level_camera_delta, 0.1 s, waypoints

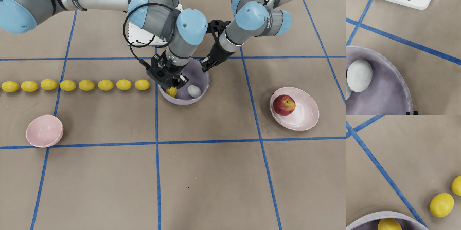R 0 687 452, -22 97 11, -79 -24 56, 59. L 167 734 548, -26 96 10, 87 19 45, 6. Camera 802, 4 91 42, 100 -5 0

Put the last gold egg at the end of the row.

R552496501502493498499 L500500500500501500494
